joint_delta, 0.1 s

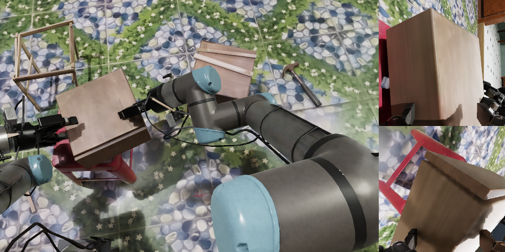R joints 107 -64 113 -158 -39 -14, 469 185 383, -3 80 -60, -63 45 63, 88. L joints 107 -83 142 -167 -145 162, 403 344 396, 41 -73 -55, 20 -51 83, 88. Camera 124 -25 1156, 36 2 -93, 3 -100 -1

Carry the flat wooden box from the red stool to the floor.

R485475542445494543500 L476502474552487538499
